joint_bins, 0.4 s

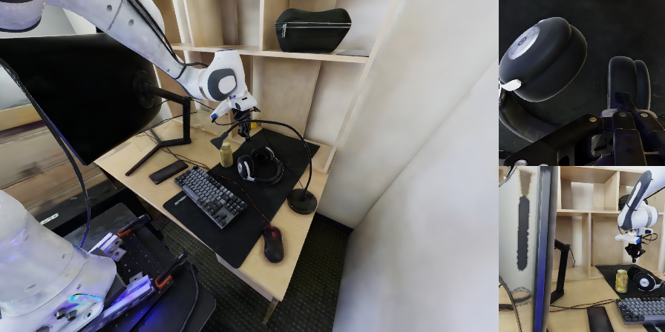R joints 23 29 -26 -107 7 142 64, 680 -36 167, 15 -13 -98, 93 36 9, 0. Camera 160 -417 554, 62 44 -65, 58 -81 0

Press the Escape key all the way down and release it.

157 112 116 106 111 122 175 1
